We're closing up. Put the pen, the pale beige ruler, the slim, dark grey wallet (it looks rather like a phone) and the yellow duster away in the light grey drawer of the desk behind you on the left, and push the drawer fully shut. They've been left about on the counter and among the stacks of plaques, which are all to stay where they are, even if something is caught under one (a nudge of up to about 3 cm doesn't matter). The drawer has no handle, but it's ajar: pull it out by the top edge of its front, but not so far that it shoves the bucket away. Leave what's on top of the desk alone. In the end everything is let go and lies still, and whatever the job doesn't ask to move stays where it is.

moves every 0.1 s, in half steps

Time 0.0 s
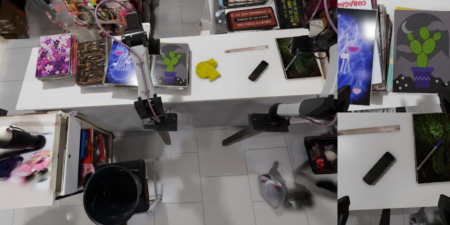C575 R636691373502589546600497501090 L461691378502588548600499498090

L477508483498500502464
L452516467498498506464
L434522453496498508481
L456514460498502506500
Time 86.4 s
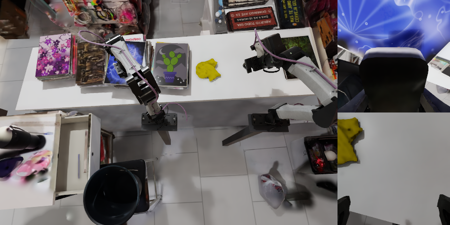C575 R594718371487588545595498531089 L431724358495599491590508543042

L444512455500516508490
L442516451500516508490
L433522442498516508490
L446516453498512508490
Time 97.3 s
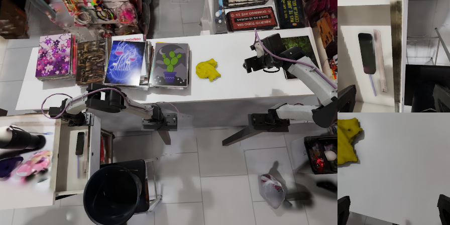C575 R594718371487588545595498531089 L363756302482598493598518506079

L564460545504500500500
L550462539
L550462539504500502500
L556464539506498500500
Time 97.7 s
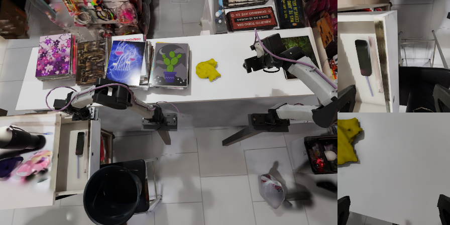C575 R594718371487588545595498531089 L370752309481598495598519505079

L572464546506498498500
L556468539
L556466541506498498500
L562470541506498496500
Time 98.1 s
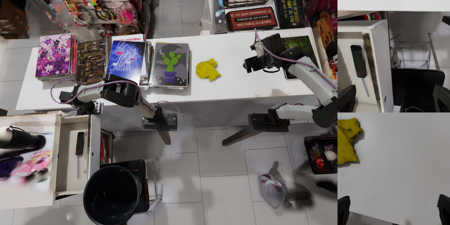C575 R594718371487588545595498531089 L379747316482598496598518505079

L576468548506498496500
L564472539506498496500
L562470539506498496500
L564472539506498496500
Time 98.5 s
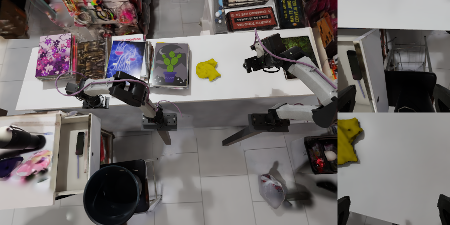C575 R594718371487588545595498531089 L388742323482598498598518504079

L578470546506498494500
L564474537506498494500
L564472535506496494500
L568474538506496494500
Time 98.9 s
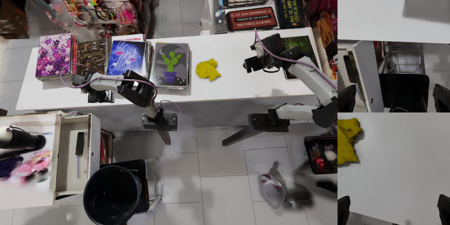C575 R594718371487588545595498531089 L396738330483599500598517503079

L580472544506496492500
L566476535504498494500
L564476533504496494500
L568478534504494492500
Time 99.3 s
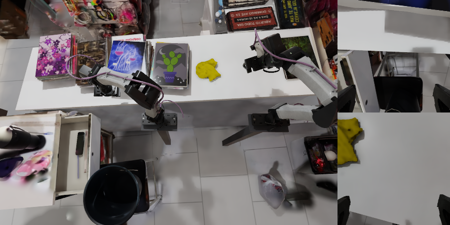C575 R594718371487588545595498531089 L405733337484599502599516502079

L578472540504494492500
L565476529504496494500
L565476527504494494500
L564472531504494494500
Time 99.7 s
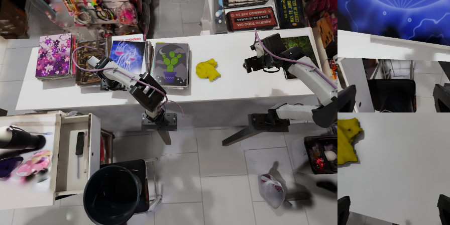C575 R594718371487588545595498531089 L415730344486599503599514501079

L574468542504494494500
L558470533504494496500
L554468533506492496500
L558466535506492496500
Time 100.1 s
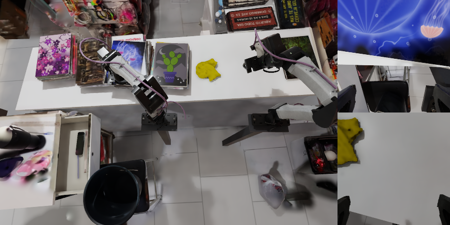C575 R594718371487588545595498531089 L425727351488599503599512501079

L568464544508494496500
L554468533508494498500
L555474529508492498500
L562478531506492496500
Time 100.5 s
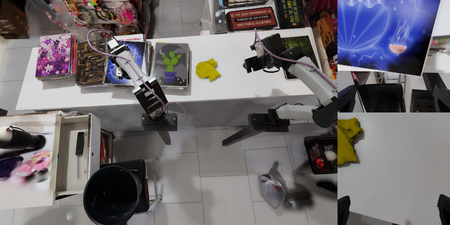C575 R594718371487588545595498531089 L435724357489599505599511500079

L574478540506494496500
L556480531508494498500
L555486525506490498500
L563490523506490496500
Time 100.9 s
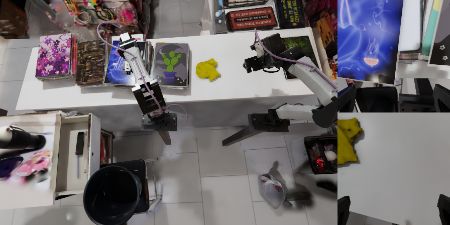C575 R594718371487588545595498531089 L446723363490599507600510499079

L577492530506492496500
L559492523506492498500
L557494521506490496500
L563496521506490496500
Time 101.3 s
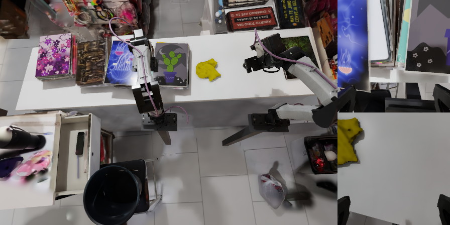C575 R594718371487588545595498531089 L457723366492599508600509499079

L577498526506494496500
L559498523506494498500
L557500527506492498500
L563500529508490496500
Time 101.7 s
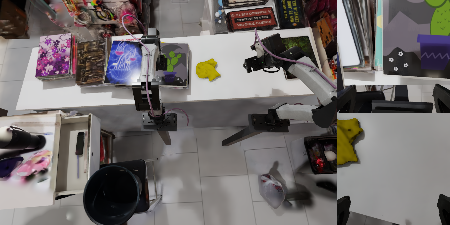C575 R594718371487588545595498531089 L467724368493599509600507498079

L576502534508492496500
L559500529508494496500
L558500531510492497500
L564500533510492497500
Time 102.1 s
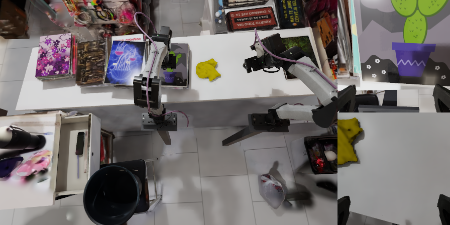C575 R594718371487588545595498531089 L478725371494599510600506498079

L580502536510494497500
L562500531508494498500
L558502533508492498500
L562504533508492498500
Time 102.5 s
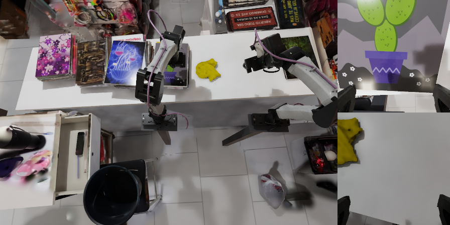C575 R594718371487588545595498531089 L491727374496599511600504497079

L574508536510494499500
L561508529508496498500
L558508533510494497500
L562510535510494497500
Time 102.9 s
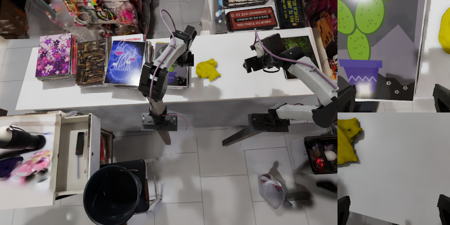C575 R594718371487588545595498531089 L503730377497599512600503498079

L574516540510494497500
L562512533508496498500
L560514533510496499500
L564512533510496499500
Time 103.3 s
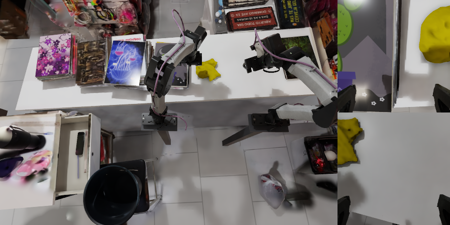C575 R594718371487588545595498531089 L514733380498599514600502497079

L574516538510496499500
L560514531508498498500
L558518533508496498500
L560522533508496498500
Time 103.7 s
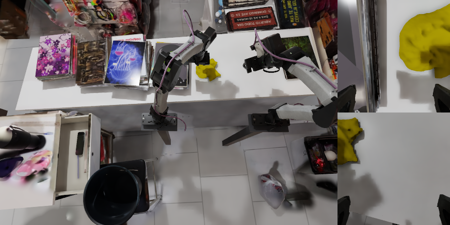C575 R594718371487588545595498531089 L525737383499599515600501497079

L568526536510496499500
L570540532508498498500
L566548531508498498500
L548538531508496498500
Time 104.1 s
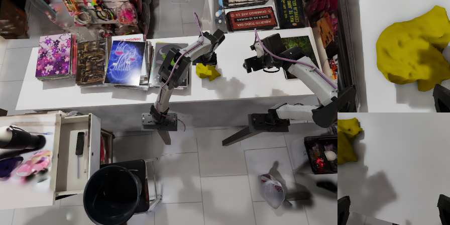C575 R594718371487588545595498531089 L535744386500599516600501497079

L539546528508496498500
L533550526508498498500
L523538523508498498500
L517546521506498500500
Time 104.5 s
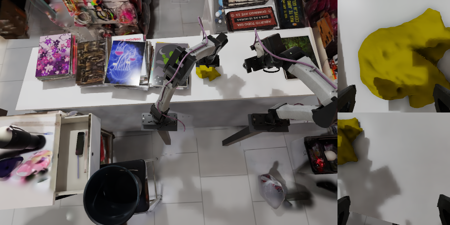C575 R594718371487588545595498531089 L540751387501599517600500498079

L511544519506498500500
L505544514
L502546508
L498542506
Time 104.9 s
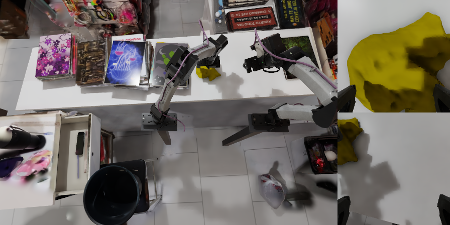C575 R594718371487588545595498531089 L542755389502598518600499498079

L496540506
L494534506
L494534504
L494532504
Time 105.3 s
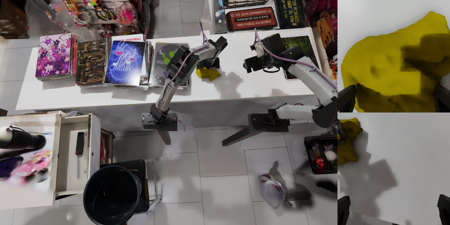C575 R594718371487588545595498531089 L542758389502598519600498498079

L492534504
L492538502
L490538499500500506500
L488536497500500508500
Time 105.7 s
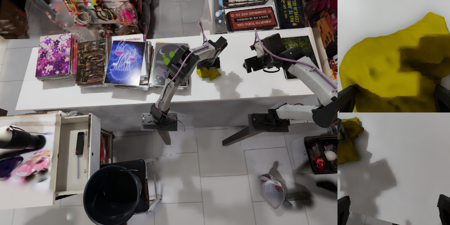C575 R594718371487588545595498531089 L543759390504598520600497498079

L486536495498500508500
L484536495497500510500
L484534495497500510500
L484534495497500510500
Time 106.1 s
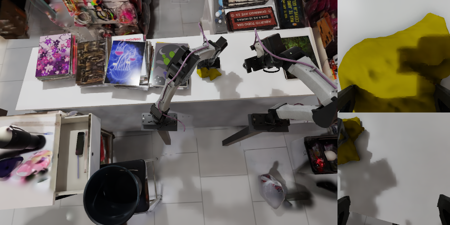C575 R594718371487588545595498531089 L543759390504598521600496498079

L484532493497500510500
L482530491495500510500
L482528491495500510500
L482528491494500508500
L482528491494500508500
L482528491494500508500
L485528489494500508500
L485528489494500508500
L485528489494500508500
L483528489494500508500
L482528491494500508500
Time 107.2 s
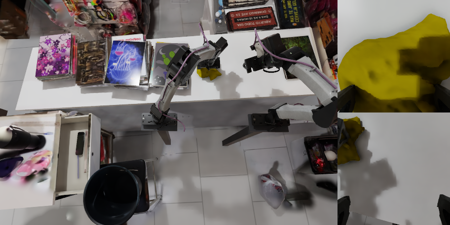C575 R594718371487588545595498531089 L544760391504598522600497498079

L482528491494500508460
L483528489494500508460
L483528487494500508460
L483540477487502509460
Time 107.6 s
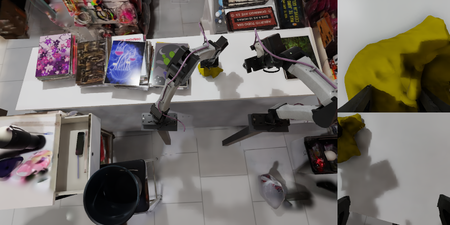C575 R594718371487588545595498531089 L544758393504597526600496498044

L483540477487502509460
L483538477488500507460
L481524477486500507490
L481508475486500507490
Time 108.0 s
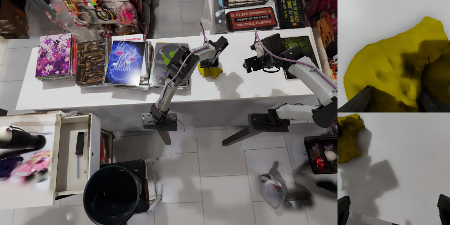C575 R594718371487588545595498531089 L544758393504597526600497498044

L475482471486500507490
L470456464486502507490
L458418454486502507490
L453382447488502505490
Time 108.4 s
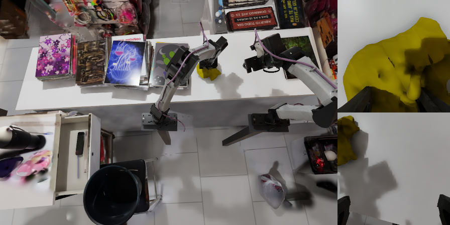C575 R594718371487588545595498531089 L540756389499598520600501498044

L456344452
L475364471
L477356473502500492490
L470356466
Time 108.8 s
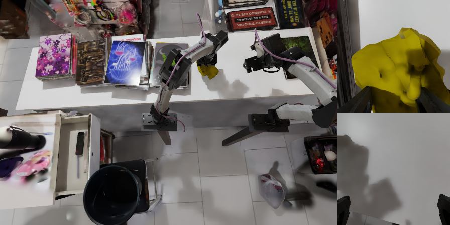C575 R594718371487588545595498531089 L536740384498598519600502498043

L460342458
L470368468502502494460
L477404477502502494460
L483448483500500496460
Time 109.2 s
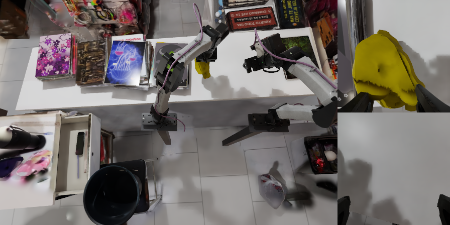C575 R594718371487588545595498531089 L533725381499598519600502498042

L489468487
L494468494
L496466496502500494490
L498468498502500494490
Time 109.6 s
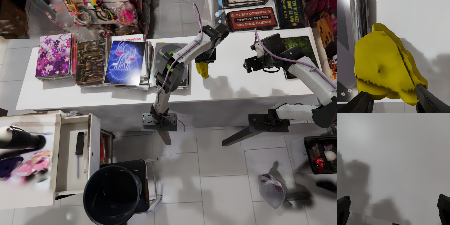C575 R594718371487588545595498531089 L532725379497598518600503498042

L500470500504500492490
L500478502504500494490
L500488502
hold
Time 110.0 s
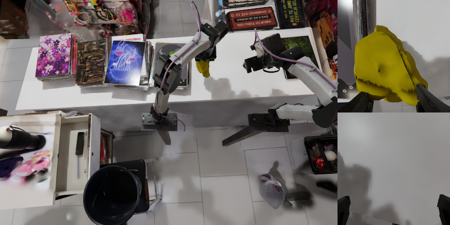C575 R594718371487588545595498531089 L531720379500598520600500499042

L502504502
L502506502
L502506502
L502506502
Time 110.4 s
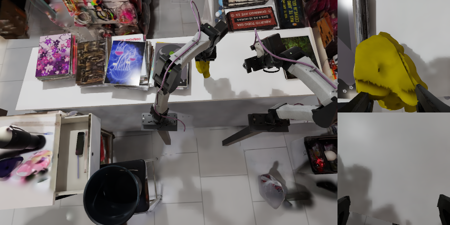C575 R594718371487588545595498531089 L532720379501598520600500498042

L502506502
L502506502
L502506502
L500506502
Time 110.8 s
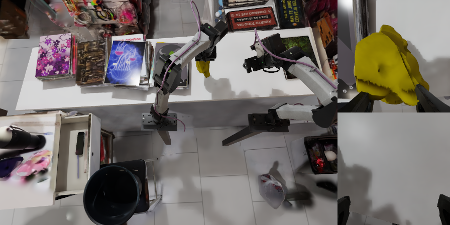C575 R594718371487588545595498531089 L532720379501598520600500498042

L500506502
L500506502
L500506502
L500504500
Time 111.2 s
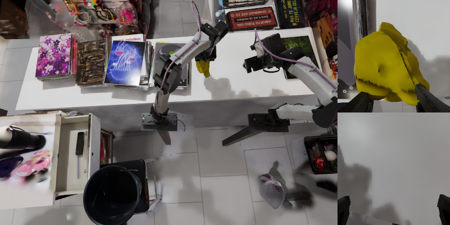C575 R594718371487588545595498531089 L532721379500598519600500498042

hold
hold
hold
hold
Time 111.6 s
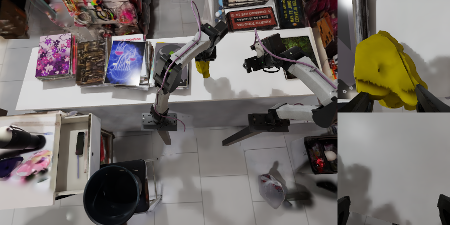C575 R594718371487588545595498531089 L532721379500598519600500498042

hold
hold
hold
hold
